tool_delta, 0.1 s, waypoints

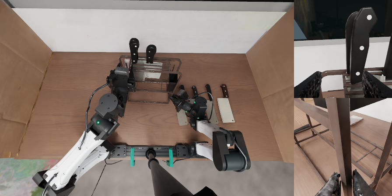R 160 757 322, -72 26 65, 67 0 74, 12. L -78 444 315, 14 -12 98, 99 3 -13, 47. Camera 895, 1 93 38, 100 -1 0

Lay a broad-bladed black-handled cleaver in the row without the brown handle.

R500500500500500500488 L499504500505501505501
